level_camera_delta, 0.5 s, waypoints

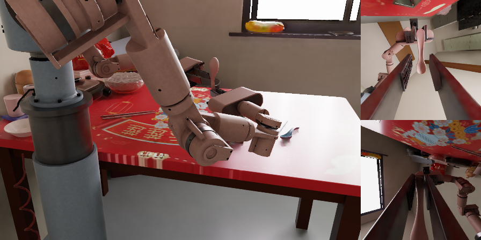R 126 346 1088, -37 4 93, -90 23 -37, 15. L 84 302 1130, 55 -1 -83, 79 -30 53, 29. Camera 493, 0 38 92, 100 0 0

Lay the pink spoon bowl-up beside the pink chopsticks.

R500500500500500500485 L525500456499500500501
